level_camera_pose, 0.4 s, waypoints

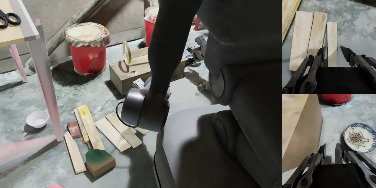R 276 904 1371, -39 78 49, 79 1 62, 38. L -30 895 891, -31 91 29, 69 0 73, 50. Camera 921, 0 64 77, 100 0 0
R569726593461578549579501562038 L493724473469591529569500573050

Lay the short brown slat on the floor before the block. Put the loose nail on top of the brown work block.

R568728594461579548579501562039 L492727474469591529569500573050
